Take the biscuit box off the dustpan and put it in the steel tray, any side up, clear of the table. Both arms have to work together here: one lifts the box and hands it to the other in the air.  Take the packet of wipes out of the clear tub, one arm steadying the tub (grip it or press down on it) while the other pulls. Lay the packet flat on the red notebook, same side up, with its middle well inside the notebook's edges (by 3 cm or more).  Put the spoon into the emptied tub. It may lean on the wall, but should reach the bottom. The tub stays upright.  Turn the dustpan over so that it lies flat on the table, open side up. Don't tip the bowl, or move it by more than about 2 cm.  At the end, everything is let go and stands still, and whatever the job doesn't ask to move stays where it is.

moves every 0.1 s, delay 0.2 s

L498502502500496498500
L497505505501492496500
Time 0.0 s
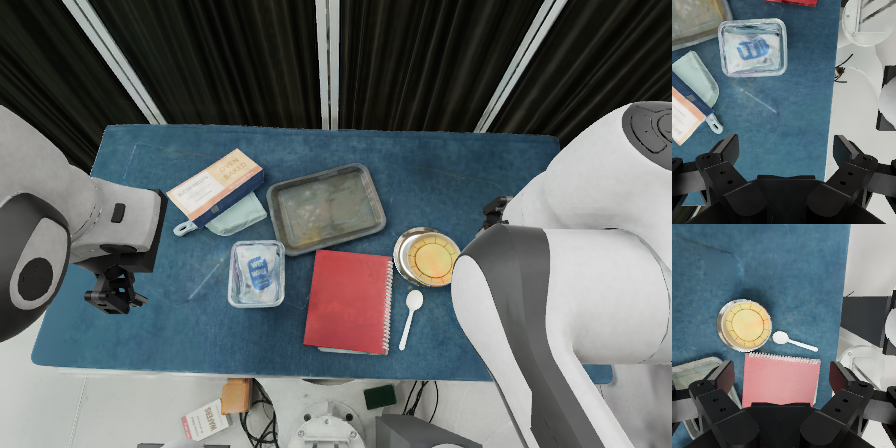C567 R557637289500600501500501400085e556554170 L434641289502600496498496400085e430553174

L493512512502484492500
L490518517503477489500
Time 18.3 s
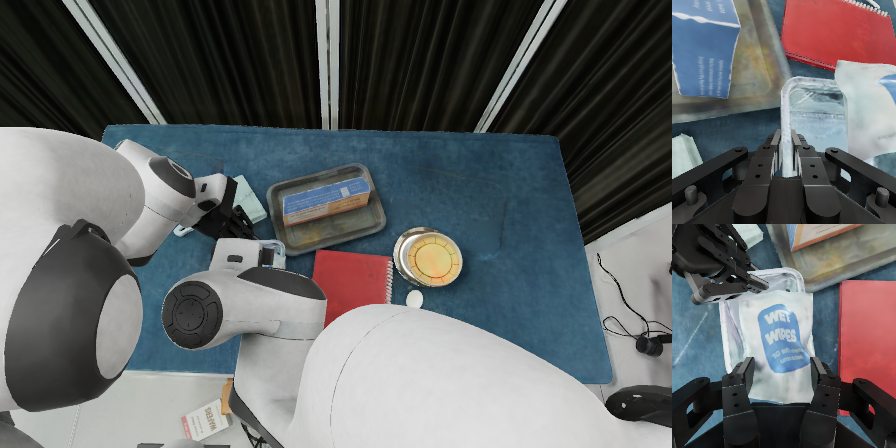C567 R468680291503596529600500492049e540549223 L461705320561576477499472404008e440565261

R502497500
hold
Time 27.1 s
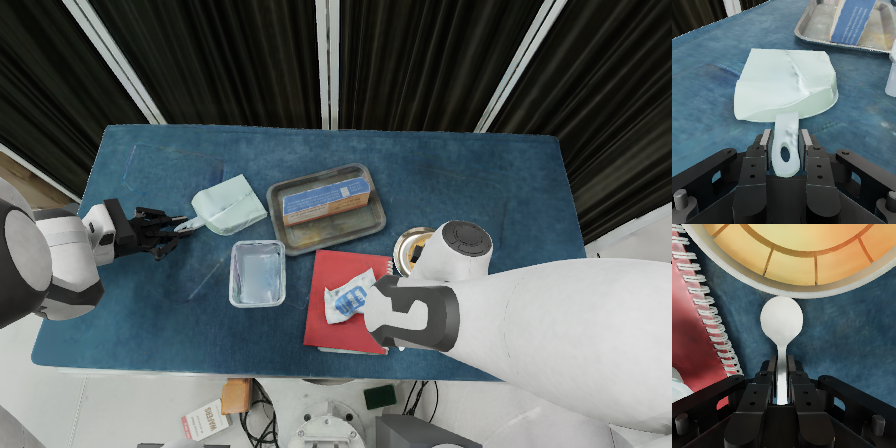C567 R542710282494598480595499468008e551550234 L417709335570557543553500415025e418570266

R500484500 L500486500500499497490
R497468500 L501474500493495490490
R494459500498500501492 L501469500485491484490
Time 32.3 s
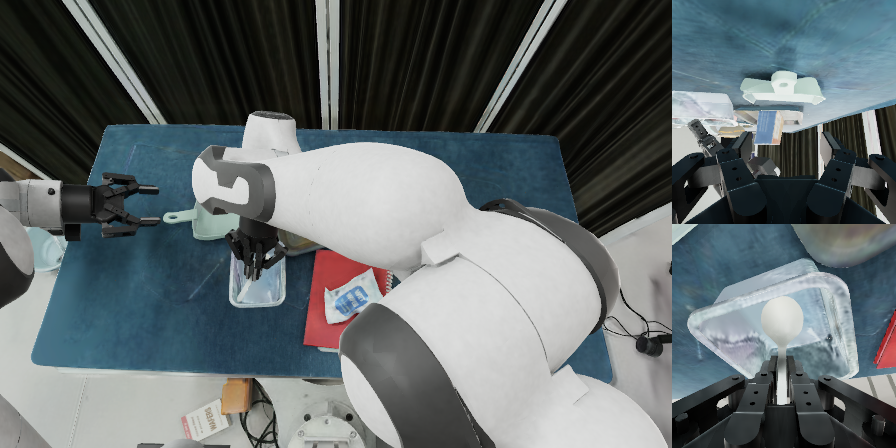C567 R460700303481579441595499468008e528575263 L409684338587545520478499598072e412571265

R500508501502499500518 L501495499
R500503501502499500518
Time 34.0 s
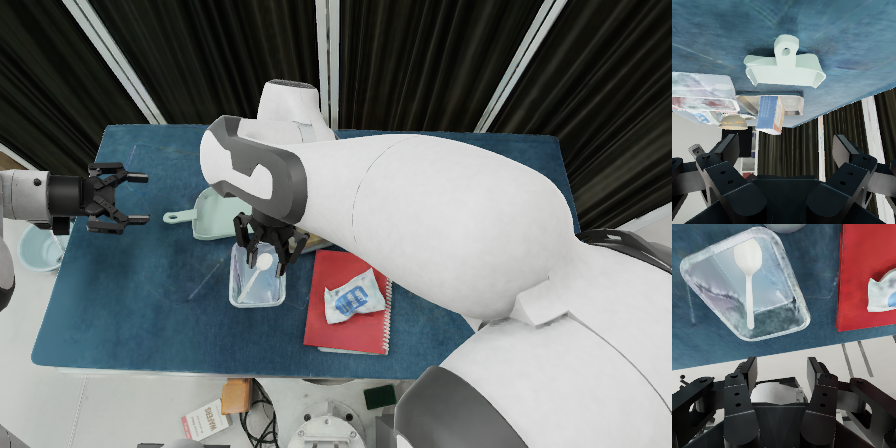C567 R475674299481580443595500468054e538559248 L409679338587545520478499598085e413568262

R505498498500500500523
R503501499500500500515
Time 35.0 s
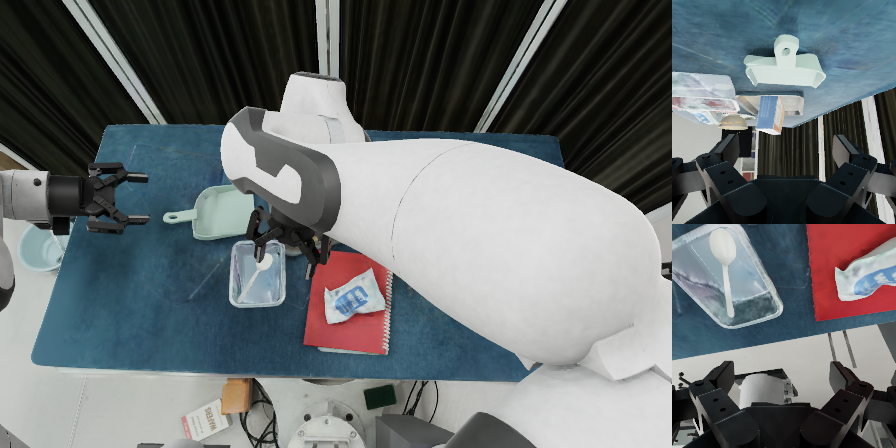C567 R479670298481580443595500468085e540556244 L409679338587545520478499598085e413568262

hold
hold
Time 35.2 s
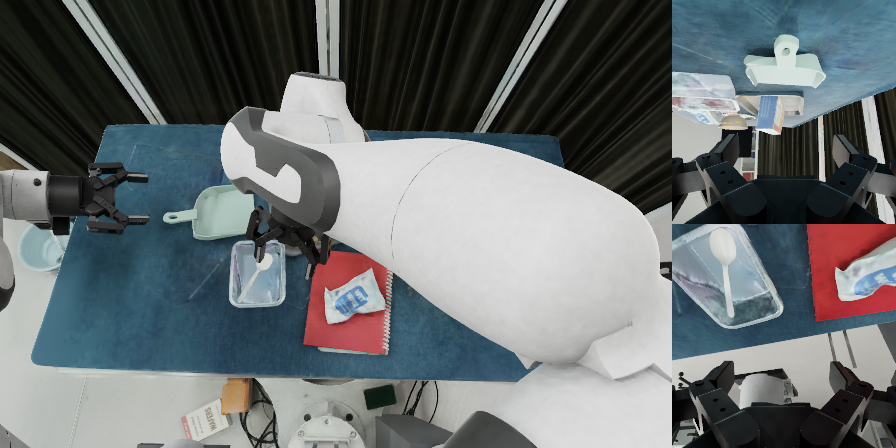C567 R479671298481579442595500468085e540556244 L409679338587545520478499598085e413568262

hold
hold
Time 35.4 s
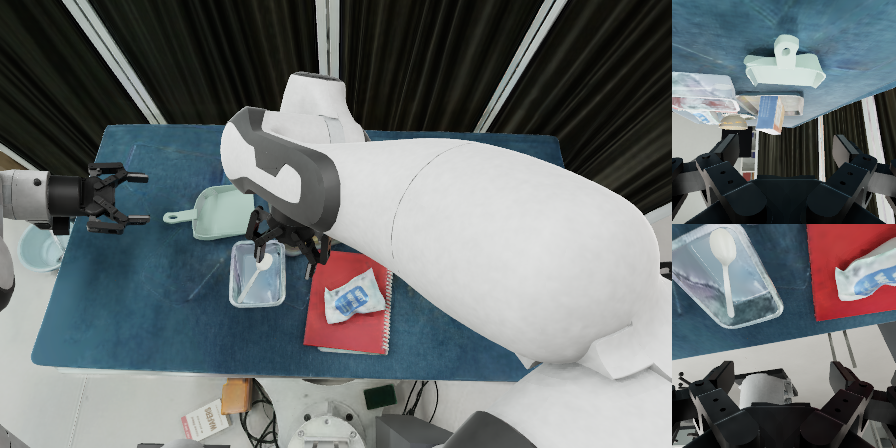C567 R479670298481579442595500468085e540556244 L409679338587545520478499598085e413568262

hold
hold
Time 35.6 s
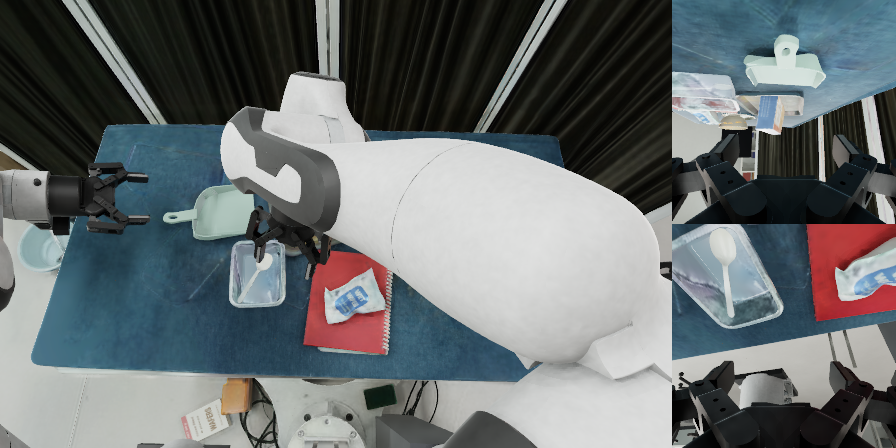C567 R479670298481579442595500468085e540556244 L409679338587545520478499598085e413568262

done
